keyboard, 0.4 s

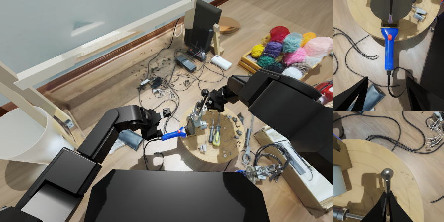R 193 651 394, -54 84 5, 9 0 100, 4. L -38 581 249, 45 88 12, 27 0 -96, 59. Base. Camera 709, -1 87 50, 100 1 0

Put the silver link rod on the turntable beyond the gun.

R> a10 f8 w2 j1 x4 L> d1 f2
